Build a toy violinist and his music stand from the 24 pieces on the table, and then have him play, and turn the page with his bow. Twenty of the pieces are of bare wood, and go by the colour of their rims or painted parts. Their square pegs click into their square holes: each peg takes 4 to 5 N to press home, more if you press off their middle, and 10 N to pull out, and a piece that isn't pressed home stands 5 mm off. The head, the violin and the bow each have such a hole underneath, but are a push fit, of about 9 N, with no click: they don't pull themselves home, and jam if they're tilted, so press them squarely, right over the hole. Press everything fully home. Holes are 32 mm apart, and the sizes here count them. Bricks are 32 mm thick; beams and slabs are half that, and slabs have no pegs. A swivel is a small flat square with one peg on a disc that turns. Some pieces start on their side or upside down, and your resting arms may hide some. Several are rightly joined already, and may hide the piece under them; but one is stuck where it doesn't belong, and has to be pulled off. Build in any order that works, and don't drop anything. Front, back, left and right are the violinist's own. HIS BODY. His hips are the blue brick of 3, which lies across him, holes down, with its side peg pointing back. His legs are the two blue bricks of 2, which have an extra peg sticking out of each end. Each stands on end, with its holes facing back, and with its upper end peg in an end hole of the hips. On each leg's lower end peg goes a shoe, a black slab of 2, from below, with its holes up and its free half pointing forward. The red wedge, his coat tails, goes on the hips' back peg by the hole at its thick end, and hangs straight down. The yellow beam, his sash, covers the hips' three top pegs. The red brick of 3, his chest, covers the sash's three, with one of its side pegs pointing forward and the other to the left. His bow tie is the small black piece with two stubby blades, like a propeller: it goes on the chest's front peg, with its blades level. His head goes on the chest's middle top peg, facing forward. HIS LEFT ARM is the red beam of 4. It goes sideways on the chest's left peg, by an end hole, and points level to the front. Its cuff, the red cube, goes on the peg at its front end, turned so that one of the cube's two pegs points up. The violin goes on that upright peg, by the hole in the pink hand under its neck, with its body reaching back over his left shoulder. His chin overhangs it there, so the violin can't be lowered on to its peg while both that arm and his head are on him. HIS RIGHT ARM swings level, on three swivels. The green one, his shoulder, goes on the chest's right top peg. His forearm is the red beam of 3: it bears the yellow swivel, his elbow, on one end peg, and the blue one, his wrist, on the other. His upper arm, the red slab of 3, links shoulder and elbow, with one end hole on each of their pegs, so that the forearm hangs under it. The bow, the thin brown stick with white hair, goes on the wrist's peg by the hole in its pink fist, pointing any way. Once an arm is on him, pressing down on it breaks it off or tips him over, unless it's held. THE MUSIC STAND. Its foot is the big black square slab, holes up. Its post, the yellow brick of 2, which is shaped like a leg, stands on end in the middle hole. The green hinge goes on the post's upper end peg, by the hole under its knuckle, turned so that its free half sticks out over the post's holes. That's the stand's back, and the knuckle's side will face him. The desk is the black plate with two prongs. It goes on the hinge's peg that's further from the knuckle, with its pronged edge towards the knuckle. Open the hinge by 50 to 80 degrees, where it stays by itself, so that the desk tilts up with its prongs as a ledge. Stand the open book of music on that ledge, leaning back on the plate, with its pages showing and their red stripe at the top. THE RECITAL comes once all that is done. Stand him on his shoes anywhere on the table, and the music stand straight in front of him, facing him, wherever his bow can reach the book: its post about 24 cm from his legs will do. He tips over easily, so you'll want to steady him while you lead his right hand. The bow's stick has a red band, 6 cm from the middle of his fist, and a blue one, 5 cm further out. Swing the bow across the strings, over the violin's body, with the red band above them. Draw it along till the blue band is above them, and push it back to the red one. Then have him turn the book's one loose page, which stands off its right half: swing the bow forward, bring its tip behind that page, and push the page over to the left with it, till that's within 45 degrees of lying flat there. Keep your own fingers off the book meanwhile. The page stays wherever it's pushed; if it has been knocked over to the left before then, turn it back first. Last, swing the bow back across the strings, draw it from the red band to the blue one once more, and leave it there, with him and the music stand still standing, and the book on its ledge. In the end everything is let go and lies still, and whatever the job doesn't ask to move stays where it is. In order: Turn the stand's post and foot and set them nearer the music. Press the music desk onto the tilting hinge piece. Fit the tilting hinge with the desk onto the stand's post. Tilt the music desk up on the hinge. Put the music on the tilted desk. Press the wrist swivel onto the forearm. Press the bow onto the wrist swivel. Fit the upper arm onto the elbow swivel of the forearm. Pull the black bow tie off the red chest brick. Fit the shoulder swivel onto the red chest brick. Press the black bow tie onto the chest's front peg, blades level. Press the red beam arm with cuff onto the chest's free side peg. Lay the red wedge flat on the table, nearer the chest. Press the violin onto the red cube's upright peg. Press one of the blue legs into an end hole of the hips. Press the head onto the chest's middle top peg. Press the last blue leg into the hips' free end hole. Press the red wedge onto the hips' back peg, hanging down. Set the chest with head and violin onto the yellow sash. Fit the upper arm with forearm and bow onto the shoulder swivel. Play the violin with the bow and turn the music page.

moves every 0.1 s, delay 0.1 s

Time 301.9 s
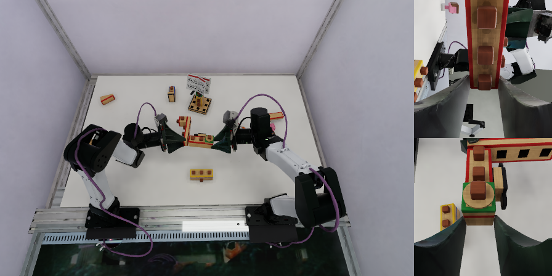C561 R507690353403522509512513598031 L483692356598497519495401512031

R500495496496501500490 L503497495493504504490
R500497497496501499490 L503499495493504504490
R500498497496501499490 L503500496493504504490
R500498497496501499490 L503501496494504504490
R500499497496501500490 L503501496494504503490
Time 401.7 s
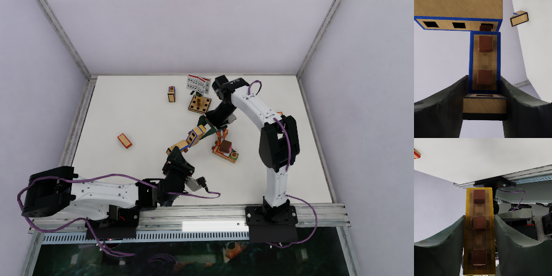C561 R496692361446581477560518422031 L475688345530520593465593491032

L502504502
L503505502
L502504501
L502504501
L502503500
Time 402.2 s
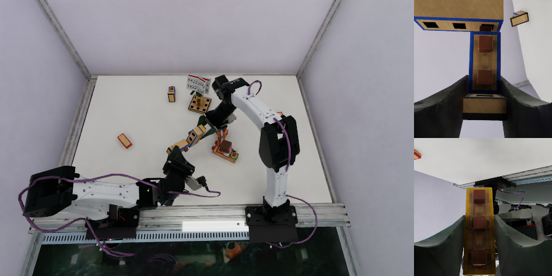C561 R496692362447582478561518423031 L475688345529520593465593491032

L502503500
L502503500
L502503500
L501502500
R499499498
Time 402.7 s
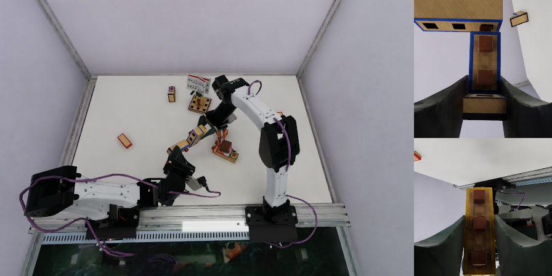C561 R496692362447582478561518423031 L475688345529520593464593491032

R499499498
R499499498
R499499498
R499499498
R499499498
R499499498 L501501499500501501490
R499499498 L501501498
R499499498 L501502498
R499499498 L501503498
L501503499
L500504499
L500504499
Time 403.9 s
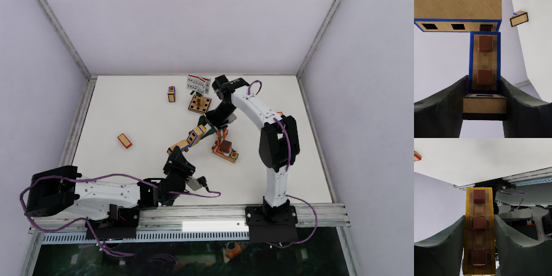C561 R496692362447582478561518423031 L475688345529520593464593491032

L500504500
R502502501 L499505500
R502501501 L499505500
R502501501 L499505500
R502501501 L499505500
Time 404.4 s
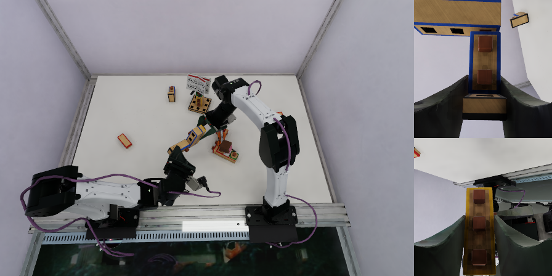C561 R496691361446581477561518423031 L475688345530520593464593492032

R502501501 L499504500
R502501501 L499504500
R501501501 L499504500
L499504500
L499504500
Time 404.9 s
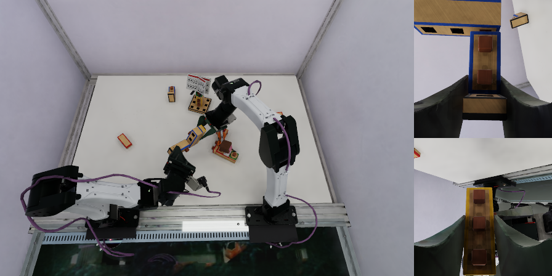C561 R496692361446581477561518423031 L475689345530519593465593492032

L499503500
L499503500
L499503500
L499502500
L499502500
L499502499
L499502499
L499502500
L499502500
L499502500
hold
L501502501501500501490
L504502503502501502490
R496496496498499502490 L507503503502502501490
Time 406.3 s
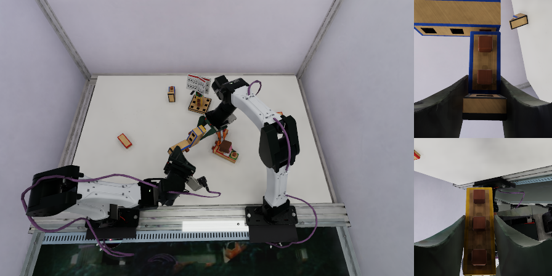C561 R496692361447582478561518423031 L476689346530520593464593492032

R492491491497499505490 L508502502501504500490
R488486487495498508490 L509502500499505499490
R484481482493497510490 L511502499498506499490
R482478479491497512490 L514502499498508498490
R480475476490496513490 L516503498497509498490
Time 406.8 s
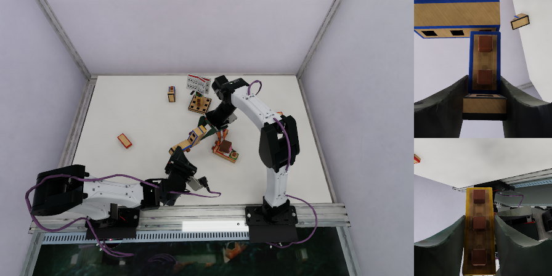C561 R497693362449583478561518423031 L477690346530519593463592493032

R478473474489496515490 L517504498497510498490
R477471471488496516490 L519504498496511498490
R477471471488496516490 L519504498497510498490
R477471472488496515490 L519504497497510498490
R483478479491497512490 L514502498498508499490
R488484486494498509490 L509500499499505499490
R488485486494498508490 L508500499499505499490
R492489491496499506490 L505499500499503499490
R495493495497500504490 L503498500500502499490
R497496498498500503490 L501497500500500499490
R498497499499500502490 L500497501
R500499501500501501490 L498497501501499499490
R501500503 L497496501
R503502504501501499490 L496496501501498500490
R502502504 L496496501
R502502504 L496496501
R502502504 L496496501
R500500502501500500490 L497497501
R499499500500500501490 L499497501501500499490
R498498499 L499497501
R498498499 L499497500
R498499500 L499497501
R499498500 L499497501
L499497501
L499497501
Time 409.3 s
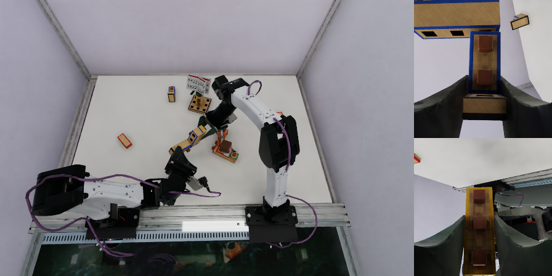C561 R497693362449583479561518423031 L476690346530519593463593493032

L499497500
L499497500
L499497500
L500497500
L500497500
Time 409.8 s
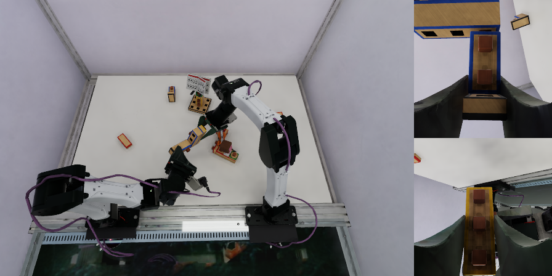C561 R496692362448583479561518423031 L476690346531519593463593494032

L500498500
L500498500
L500498500
L500498500
L500498500
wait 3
R499499499 L501501500501501498490
R499498498 L501503500503502497490
R497497497499499502490 L503503500502503497490
R497496496 L505504500501503497490
R496495494498498503490 L507504500500503499490
R495494492498498504490 L508505500499504499490
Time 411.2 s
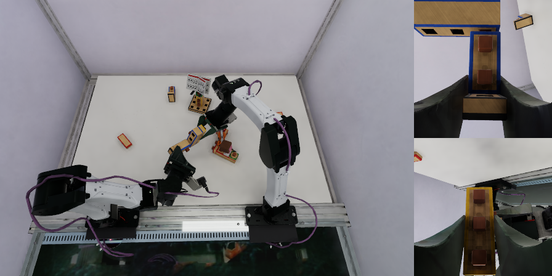C561 R496692362447582479560518422031 L476690346532515594464593497032

R493493491497498504490 L509505499499504499490
R492491489496497505490 L509505499499505499490
R492491489496497505490 L510506499499505499490
R491491488496497506490 L510506499498505499490
R491491488496497505490 L510506499498505499490
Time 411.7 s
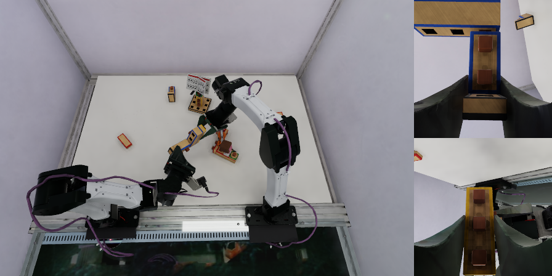C561 R496692362447582479560519422031 L476690346532515594465594497032

R491491488496497505490 L510506499498505500490
R491491488496497505490 L510506499498505500490
R491491488496497505490 L510506499498505500490
R491491488496497505490 L510506499498505500490
R492491489496497505490 L510506499498505500490
R492491489496498505490 L509505499498505500490
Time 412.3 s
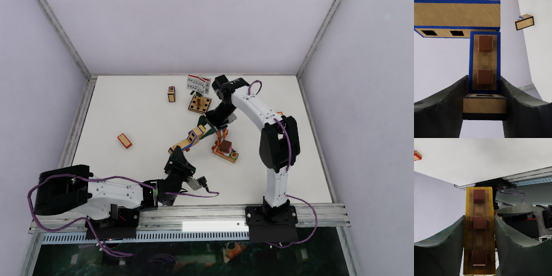C561 R496691362447582479560519422031 L476690346532515594465594497032

R492491490496498505490 L508504499498505500490
R493492490496498505490 L508503498498505501490
R493492490496498505490 L508503498499505501490
R493492490496498505490 L508503498499505501490
R493492490496498505490 L508503498499505501490
R493492490496498505490 L508503498499505501490
R493492490496498505490 L508503498499505501490
R493492490496498505490 L508503498499505501490
R493492490496498505490 L508503498499505501490
R493492490496498505490 L508503498499505501490
R493492490496498505490 L508503498499505501490
R492493489496498504490 L511500499501506497490
R491495487496497504490 L514496500502507493490
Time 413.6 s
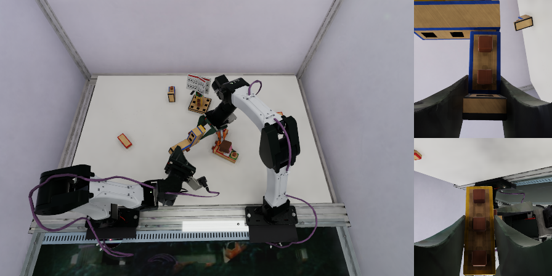C561 R496691362447582479561519423031 L476690346532514594466594497032

R490494487495497504490 L514495500502508493490
R490495487496497504490 L514494499502508495490
R489493485495497505490 L516492499501509496490
R487493483494496506490 L519491498501510495490
R485491480493495507490 L522489497501511494490
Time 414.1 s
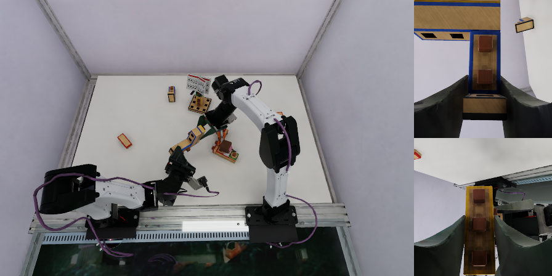C561 R496691361447582478560518422031 L476691347533512594469595499032

R483490476492495507490 L525487497501512493490
R483490477492495507490 L525487497501512493490
R484490477492495507490 L525487497500512494490
R488493483494496505490 L518491498500509496490
R492496489496497504490 L513494499500507498490
R492496489496497504490 L512494499500506498490
R495497493498498502490 L508496499500504499490
R498499497499499501490 L505498500500503501490
R499500499500500500490 L502499500500502502490
R501500501501500500490 L500500500500501502490
R502501503502500499490 L498501500500500503490
R504502505503501499490 L496502501500499504490
R505502506503501498490 L495503501500498504490
R504502506503501498490 L495503501500498504490
R504503506503501498490 L495503501500499504490
R503502504502500499490 L497502501500499504490
R502501502 L498501500500500503490
R502501502 L498501500
R502501503 L498501500
R502501503 L498501500
R502501503 L498501500
R502501503 L498501500
R502501503 L498501500
R502501503 L498501500
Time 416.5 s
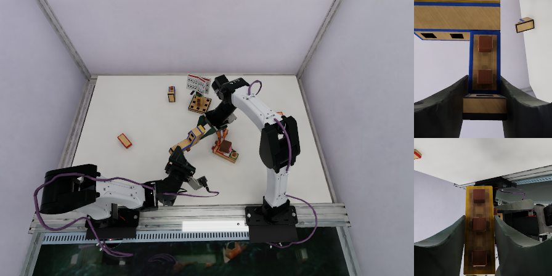C561 R496691361447582478560519422031 L476691347533512594469595499031

R502501502 L499501500
R502501503 L499502500
R502501503 L499502500
R502501502
R502501502
R502501502
R501500501501500500490 L500501501
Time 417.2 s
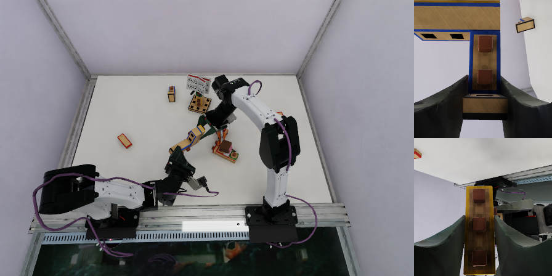C561 R496691361447582478560519422031 L476691347533512594468595499031

R500500500 L500501501500500500490
R500500500500500500528 L500501500
R500500500500500500528 L501501500
R501500500500500500527
R506509506501501496500 L499491501501498493490
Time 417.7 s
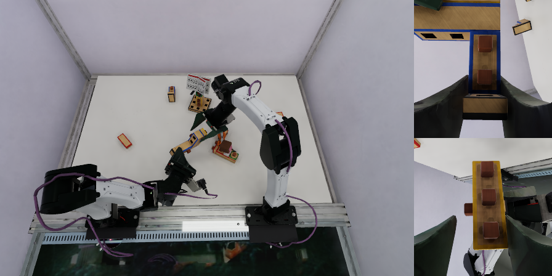C561 R494687359442578477560521423057 L477695347535517592460592498031

R510520513501502493500 L499481502502497488490
R509523514502502492500 L499481501502497487490
R509522513502502492500 L499481501502497488490
R509519512502502492500 L499482501502497488490
R509513510502502492500 L499484501502497489490
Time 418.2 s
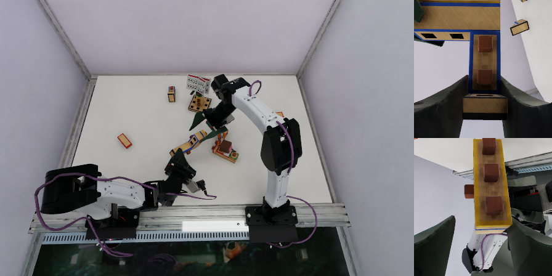C561 R494686358442578476561521423058 L477695347535517592459591498031

R506503505503501494500 L500488501502497492490
R503494501503500495500 L500493501501498495490
R501488498504500495500 L501496501
R500485494503500495500 L502498501
R501487492502500495500 L503499500
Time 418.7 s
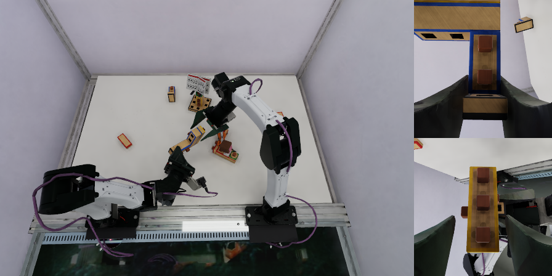C561 R495686361445581479561522423058 L476692347534513593467594499031

R500488490501500495500 L503499500
R499487490501501496500 L502500500
R499487490502501496500
R499487491502501496500 L501502500
R499485491502501497500 L501502500
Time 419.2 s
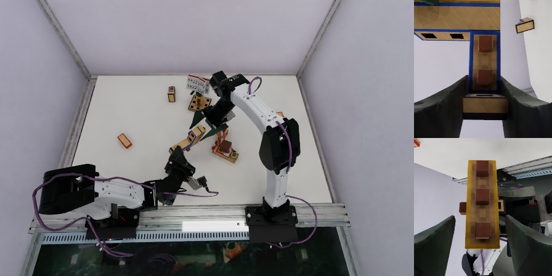C561 R494685359447582478562520424058 L476691347534512593468595499031

R499483491503502497500 L501502500
R500485492503502497500 L501502500
R501487493503502497500 L501502499
R501489495503501498500 L500502500
R502490496502501498500 L500502500
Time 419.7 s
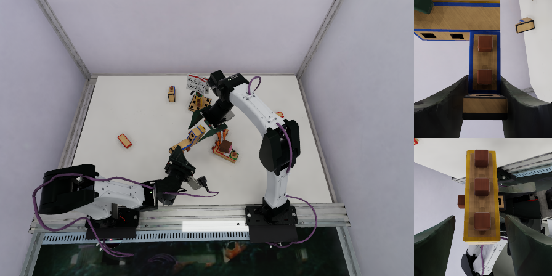C561 R493683358448582478562520424058 L476691347534512593468595499031

R502491496502501498500
R502492496502501498500
R501494496
R501497498
hold
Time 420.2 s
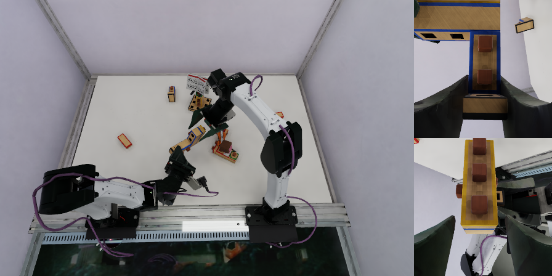C561 R493680357449584481562520424058 L476691347534513593467595499031

R500503502
R499503502
R499503502
R499503502
R500503501
R500503501
R500503501
R499503501
R501505503499501500492
R503506504499503500492
R503506505499503501494
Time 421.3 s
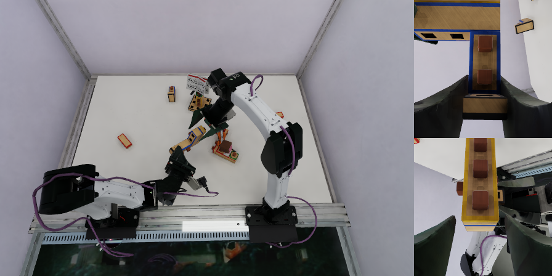C561 R493679357449584481562520424054 L477691347534513593467595499031

R503507504498503501493
R505508504498504501494
R504506503498503501460
R503505501498502501460
R501502500499501501465
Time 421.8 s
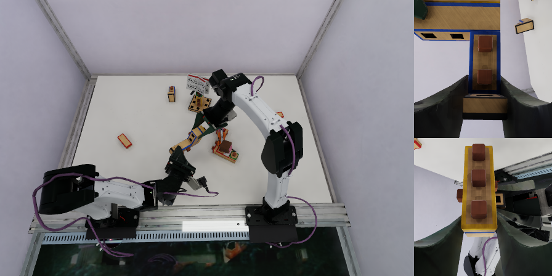C561 R494681358449584481560519422034 L477691347534513593467595499031

R501501500499501501470
R501501500499501501470
R501501500499501501470
hold
hold
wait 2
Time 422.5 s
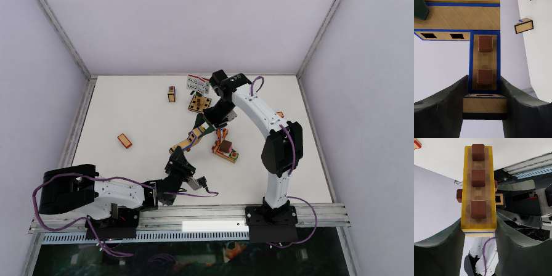C561 R494682358448584481560519422031 L476691347534513593467594499031

hold
hold
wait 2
L501499499500500499524
L501499498500500499524
L501499498500500499523
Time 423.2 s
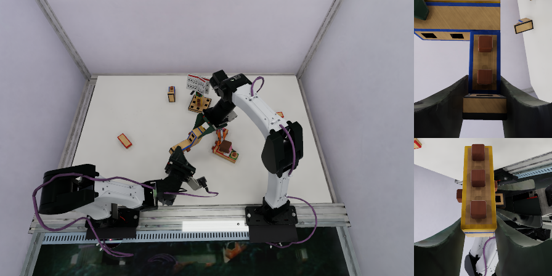C561 R495682358448583480559518421032 L477691347534513593467594499042

R499498500
R498498499
R498497499 L499502500
R498497499 L498502496
R498497499 L497502493
R499498500 L495501489
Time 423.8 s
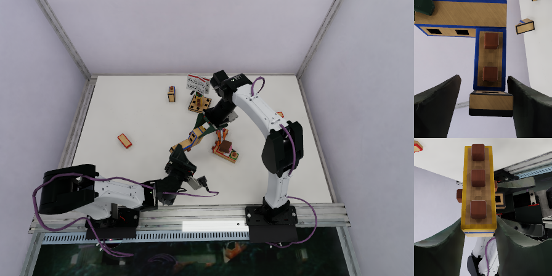C561 R495682358448583481558517420032 L477691347534512593469595499054

R499497500 L493500486
R500498501 L490500485
R500497500 L488502484
R500497501 L486505483499499503500
R500498501 L486505482499499503500
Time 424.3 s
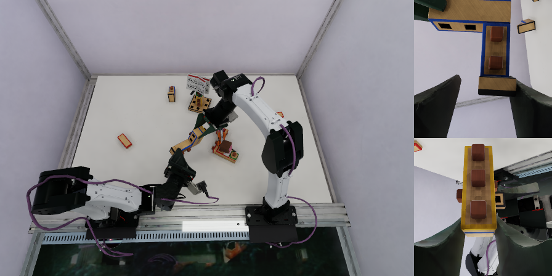C561 R495682358448583480558517420032 L477689341535511593470595500054

R499498501 L485505482499498503500
R499498501 L484505482499498503500
R499498501 L484505484498498500500
L483505485497498497500
L481504489496498494500
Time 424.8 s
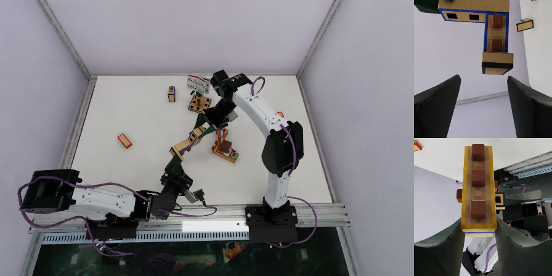C561 R495682358448584481558518421032 L475687334537511592472596500054

L480503490495498492500
L479501494494498489500
L478499496493499486500
L477497502492498484500
L477497506492498483500
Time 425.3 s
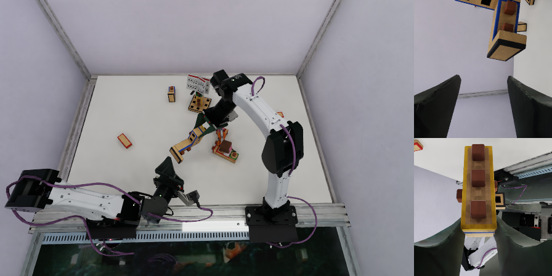C561 R495682358448584481558518421032 L470683331539510592491599493054

L478496510491498482500
L480498513491499481500
L482500517491500481500
L486501519491500481500
L489503521491501481500
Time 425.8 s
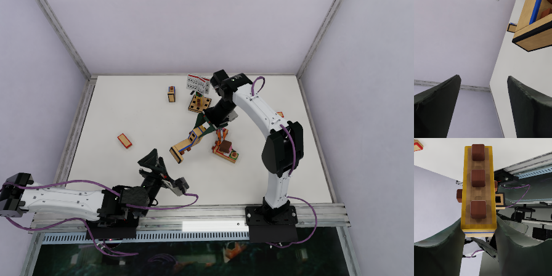C561 R495682358448583481558518421032 L461675335537505593523596485054

L493504523490501481500
L495505525490501480500
L498504526490501478500
L501503528490501477500
L503501530490501475500
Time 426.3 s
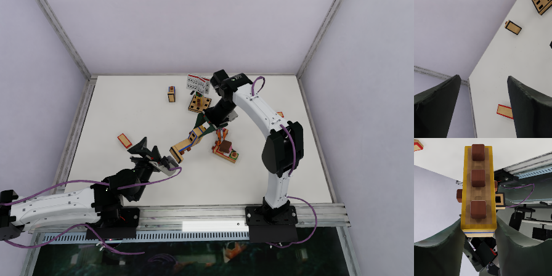C561 R495682358448583481558518421032 L454674346531504595549585480054

L504499532491500473500
L507498534491500472500
L509500537492499471500
L510499539492498470500
L511499541494496470500
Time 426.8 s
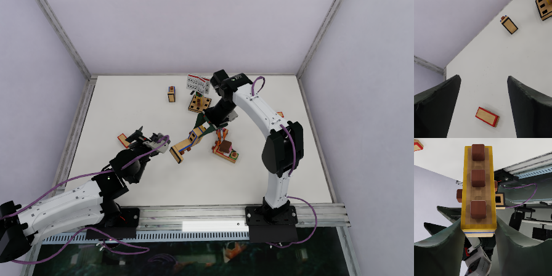C561 R495682358448583481558518421032 L450678360522508597571567478054

L512499541494496470500
L512500542496495470500
L511500544496493471500
L511497533498495476500
L511500533498495478500
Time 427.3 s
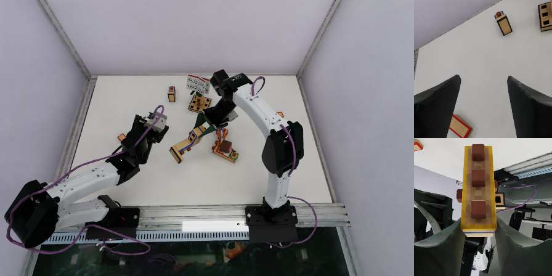C561 R495682358448583481558518421032 L450685376513515598588544482054

L510502535499494479500
L508503535499494481500
L508508538498493482500
L508510537498493481500
L509505535499494483500
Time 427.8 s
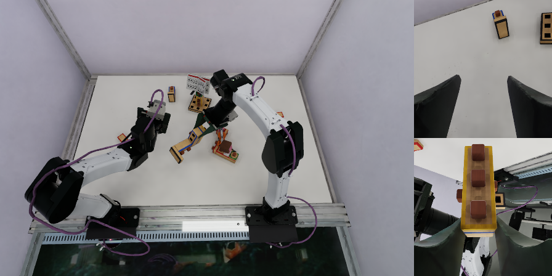C561 R495682358448583481558518421032 L452691388505519598596528490054

L508510536498494484500
L508513536498494484500
L508510531499495486500
L508515533498494487500
L509516533498494488500
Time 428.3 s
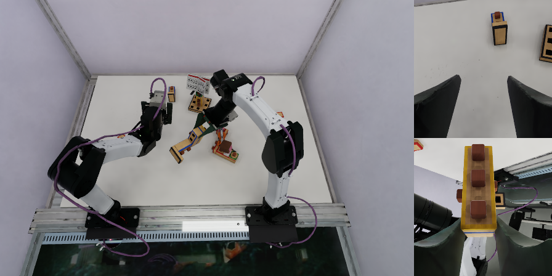C561 R495682358448583481558518421032 L454698400499523597599514498054

L509514534499494488500
L507519535499496490500
L505523535500497492500
L506524538501497493500
L508524539502499495500
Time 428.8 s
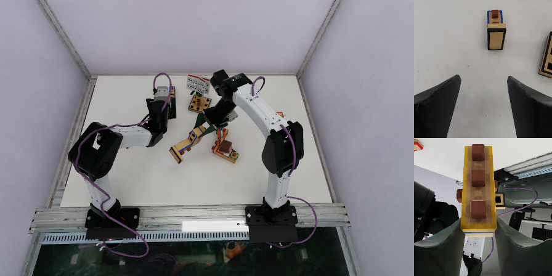C561 R495682358448583481558518421032 L456708411494527596600506504054

L509520536502500495500
L509514532503501496500
L507508526503501496500
L505505523503501496500
L504504520503501497500
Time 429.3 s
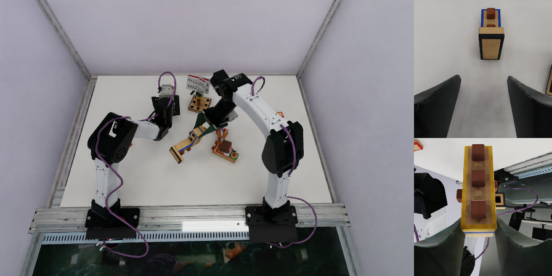C561 R495682358448583481558518421032 L458718422494528596600505505054

L503504519502501497500
L502504516502501497500
L502504514502501498500
L502503513
L503503514
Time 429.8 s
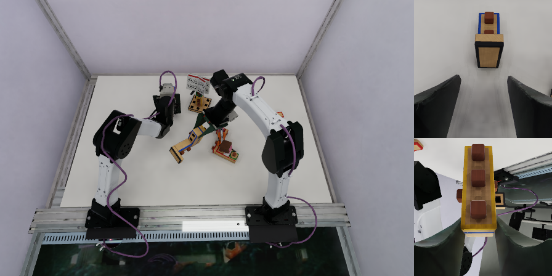C561 R495682358448583481558518421032 L459721426494527596600504506054

L502502514
L502501512
L500500509
L500499507
L501498506
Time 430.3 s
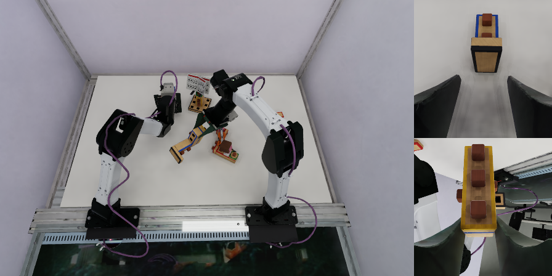C561 R495682358448583481558518421032 L459722429494527596600503506054

L501498506
L500498506
L500498505
L500499503
hold
hold
